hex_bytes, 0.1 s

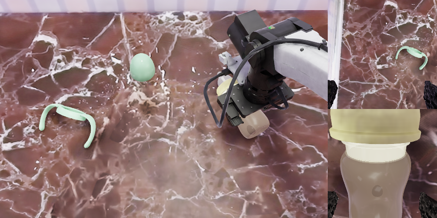R 165 715 333, 0 100 -1, 89 0 45, 91. L -355 450 275, 0 88 48, 100 0 1, 94. Camera 761, -2 90 43, 100 2 0

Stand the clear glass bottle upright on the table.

7FB8048038008008002E4800800800800800800000
